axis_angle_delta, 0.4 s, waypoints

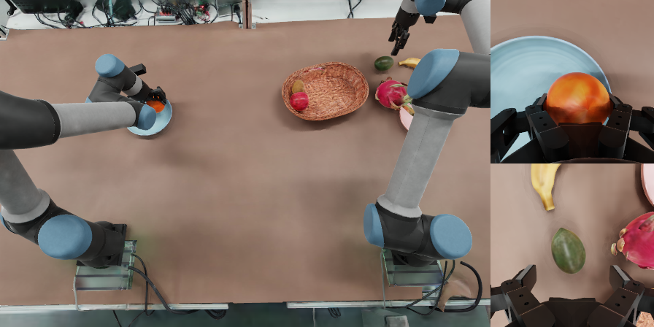R 749 -554 120, -21 3 -98, -97 15 21, 85. L 541 394 54, 13 -19 -97, 18 -96 21, 64. Camera -101 4 1053, 36 3 -93, 0 -100 -3

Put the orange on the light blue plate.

right position: 0.0 0.0 0.0; rotation: -0.88 -0.20 -0.42 0.5; gripper: 8.5
left position: -0.1 0.0 -0.9; rotation: 0.13 -0.04 0.99 0.4; gripper: 2.5
